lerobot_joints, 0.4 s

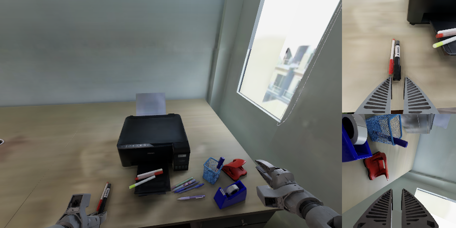R joints -115 -61 15 -140 -51 -39 7, 459 -370 166, 92 -6 -38, 38 21 90, 24. L joints 108 49 -19 -143 -75 39 42, 329 321 19, 57 3 -82, 7 -100 1, 31. Base. Camera 46 28 675, 86 -1 -51, -1 -100 0
{"right_j1.pos": -115.3, "right_j2.pos": -60.5, "right_j3.pos": 14.9, "right_j4.pos": -139.6, "right_j5.pos": -51.4, "right_j6.pos": -38.8, "right_j7.pos": 6.5, "right_grip.pos": 20, "left_j1.pos": 107.5, "left_j2.pos": 48.5, "left_j3.pos": -19.5, "left_j4.pos": -142.5, "left_j5.pos": -75.5, "left_j6.pos": 38.8, "left_j7.pos": 41.7, "left_grip.pos": 26, "forward.pos": 0.0, "left.pos": 0.0, "turn_left.pos": 0.0}

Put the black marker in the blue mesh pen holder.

{"right_j1.pos": -115.3, "right_j2.pos": -60.5, "right_j3.pos": 14.9, "right_j4.pos": -139.6, "right_j5.pos": -51.4, "right_j6.pos": -38.8, "right_j7.pos": 6.5, "right_grip.pos": 20, "left_j1.pos": 103.3, "left_j2.pos": 49.3, "left_j3.pos": -18.1, "left_j4.pos": -140.7, "left_j5.pos": -77.3, "left_j6.pos": 39.6, "left_j7.pos": 42.6, "left_grip.pos": 27, "forward.pos": 0.0, "left.pos": 0.0, "turn_left.pos": 0.0}
